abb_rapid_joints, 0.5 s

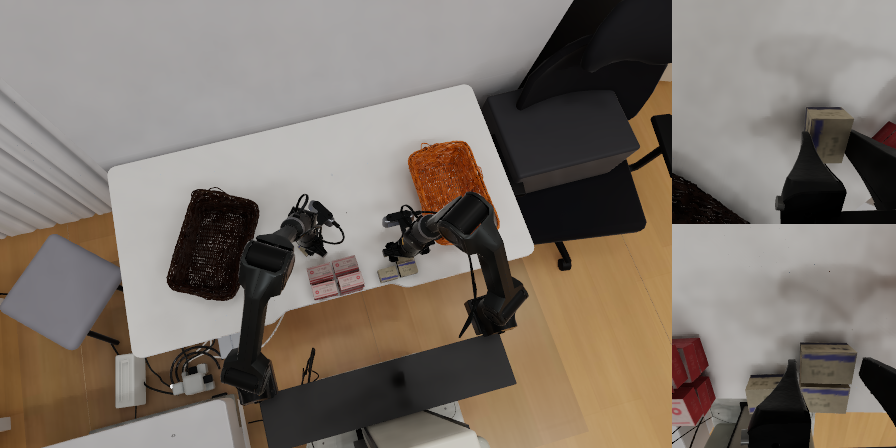R joints 31 121 -38 -1 6 30, 224 -166 39, 4 4 -100, -1 -100 -4, 63. L joints -32 133 -74 1 33 23, 320 94 38, -1 1 -100, -86 -51 1, 35. Camera -56 113 1428, 28 -8 -96, -26 -97 0
T_ROB_R: MoveAbsJ [31.3,121.3,-38.0,-1.3,5.8,30.4], vmax, fine, tool0;
T_ROB_R: g_MoveTo 62.7;
T_ROB_L: MoveAbsJ [-32.2,132.6,-73.6,1.1,33.4,23.1], vmax, fine, tool0;
T_ROB_L: g_MoveTo 35.4;

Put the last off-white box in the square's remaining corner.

T_ROB_R: MoveAbsJ [19.8,97.6,-36.4,-1.0,28.7,32.8], vmax, fine, tool0;
T_ROB_R: g_MoveTo 63.7;
T_ROB_L: MoveAbsJ [-41.1,122.3,-80.6,2.7,51.7,24.2], vmax, fine, tool0;
T_ROB_L: g_MoveTo 0.0;
